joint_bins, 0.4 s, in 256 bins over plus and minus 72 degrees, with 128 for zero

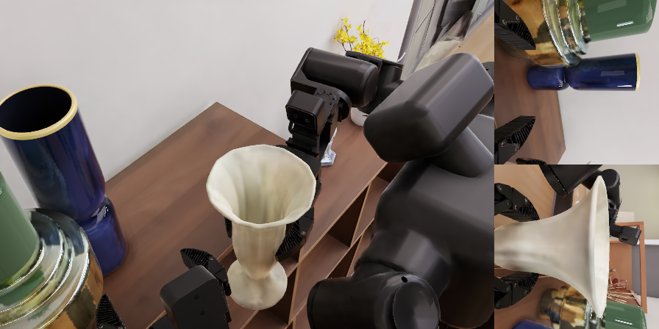R joints -61 -22 50 -138 -85 54 -3, 189 211 517, -17 95 -26, 98 18 1, 74. L joints 49 24 113 -159 108 59 -13, 265 350 538, 94 -22 -27, -23 -97 -2, 105. Camera -37 497 1077, 44 -52 -73, -77 -64 0

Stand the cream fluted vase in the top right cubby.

146 110 137 118 156 116 144 80 128 128 128 128 128 128 128 255
